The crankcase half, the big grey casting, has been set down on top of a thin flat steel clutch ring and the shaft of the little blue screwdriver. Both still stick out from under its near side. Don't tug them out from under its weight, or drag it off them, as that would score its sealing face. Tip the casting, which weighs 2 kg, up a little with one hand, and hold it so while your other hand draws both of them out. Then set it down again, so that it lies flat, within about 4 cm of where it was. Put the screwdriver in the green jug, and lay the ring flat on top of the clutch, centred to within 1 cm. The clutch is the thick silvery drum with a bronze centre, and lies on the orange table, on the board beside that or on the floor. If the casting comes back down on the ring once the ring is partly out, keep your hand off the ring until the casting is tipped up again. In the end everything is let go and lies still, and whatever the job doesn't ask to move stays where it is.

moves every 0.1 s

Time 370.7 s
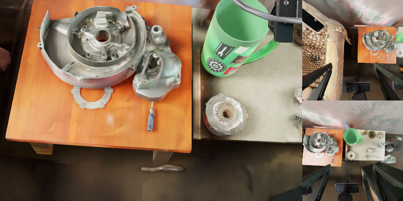C566 R566599325500587549600499501098 L438599322501588548600499500098

R489511497504501500493 L508514505496495499492
R479522494507501500493 L515528511492491497492
R465533490513503500486 L526547519486484495483
R461530491521506499489 L528559525483478494487
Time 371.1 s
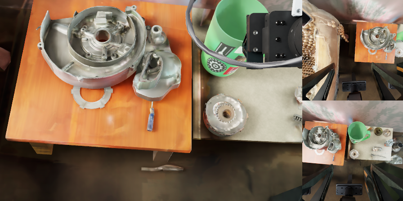C566 R556611321498587548600499506084 L445609325502592538600496504081

R459530494526509500484 L530565529481473494481
R461529500528511501489 L529565529481470495488
R463529504529514502484 L530563529482469495482
R464528506530516503489 L531563527482469496487
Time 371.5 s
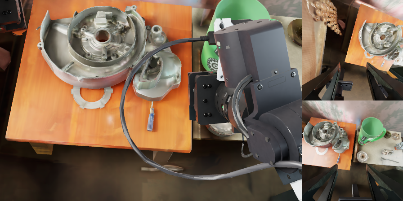C566 R539629313498578563599495510063 L456631334501599516596495528058

R464527506530517505484 L532564525481469495481
R465525506531519507489 L533563525481470495487
R469523507530519508484 L530548523486474495488
R472523508529518509489 L527535519489478495494
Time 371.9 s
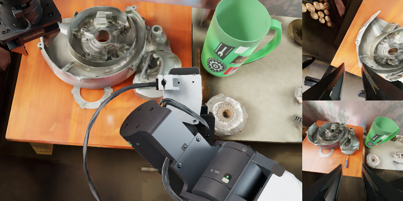C566 R525644310500563578600492506042 L465652342501600497586501552038

R481525509523517509492 L519516509494485496500
R488523509520515510500 L512504504496491497500
R494521510516512510500 L508498498497495498500
R497521510513509510500 L506498497497497498500
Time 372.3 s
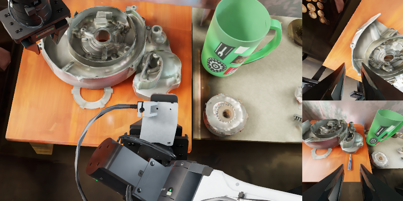C566 R521658310508554584600492496037 L467655344503600496581500559037

R498518509510506508500 L505499496496498498500
R498513508509505507500 L506499495496498498500
R497502507508504506500 L504500495496499499500
R498496506507504505500 L503501493496500500500
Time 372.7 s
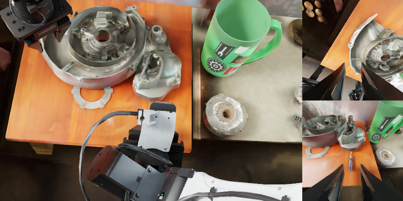C566 R520665311507552585600497494037 L468654345505600496580498560037

R500492505506503503500 L501502493496500500500
R503494504505503501500 L499500495
R504495503504503500500 L499500497
R505496502504503499500
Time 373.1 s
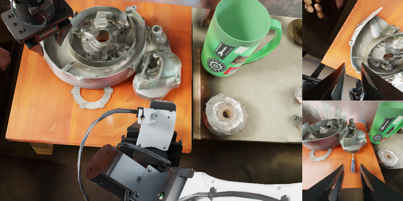C566 R519663312506550587600500493037 L469655343505600493580500560037

R505497501503503499500
R504499500502502499500
R503500500
R502501500
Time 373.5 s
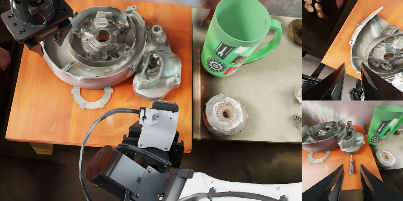C566 R521663312508547588600500491037 L469655343505600493580500560037

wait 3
L498508499
L497515498500502500500
L496524498500503500492
L497530498501504500492
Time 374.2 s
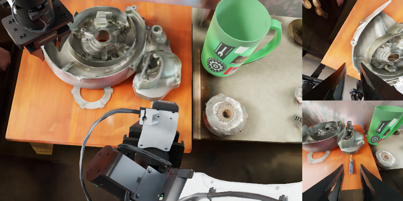C566 R521663312509547588600499490037 L468658341505599491580502560031

L497529502502504500494
L498527504503503500500
L498521507503502500500
L498518506503502500500
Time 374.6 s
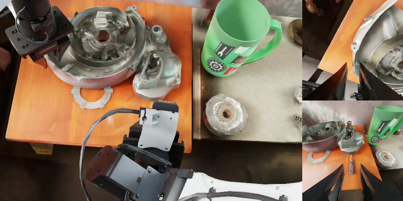C566 R521663312509547588600499490037 L468664341505599491581502559028

L498513505503502500500
L497511503
L497508502
L497507501
